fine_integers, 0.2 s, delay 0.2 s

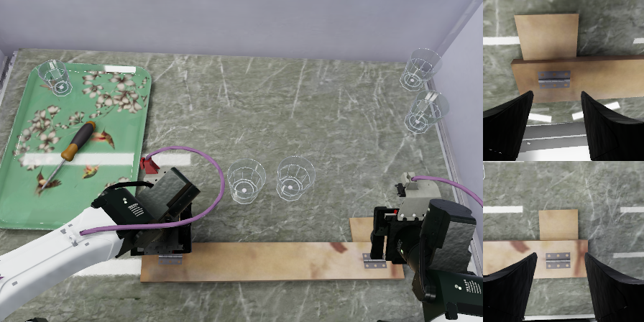R 212 -332 111, 68 -4 -73, 0 -100 6, 62. L 199 104 70, 27 -9 -96, 2 -99 10, 61. Camera -5 3 856, 45 -5 -89, -1 -100 6
21217,-33223,11127,28710,394,11353,6151,19886,10353,6967,30140,525,4111,6120

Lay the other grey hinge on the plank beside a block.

21211,-33224,11113,28712,392,11348,6188,20183,9960,10531,28995,510,5203,6134
